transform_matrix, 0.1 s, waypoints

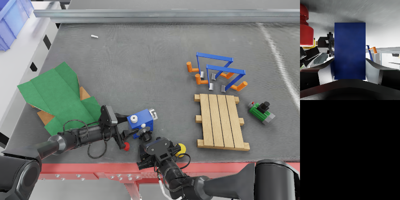R 277 -37 50, 82 33 -47, -34 94 6, 54. L 357 27 74, 32 -89 -32, 94 34 0, 54. Camera 0 -9 746, 57 -5 -82, -10 -99 -1
right matrix: -0.460 -0.341 0.819 0.277 -0.110 0.938 0.329 -0.037 -0.881 0.061 -0.469 0.050; gripper: 0.054
left matrix: -0.106 0.942 0.318 0.357 0.304 0.335 -0.892 0.027 -0.947 0.002 -0.322 0.074; gripper: 0.054

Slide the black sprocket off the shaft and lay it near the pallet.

right matrix: -0.420 -0.334 0.844 0.278 -0.144 0.943 0.301 -0.039 -0.896 0.005 -0.444 0.048
left matrix: -0.102 0.944 0.314 0.358 0.297 0.330 -0.896 0.027 -0.949 0.002 -0.314 0.074; gripper: 0.013
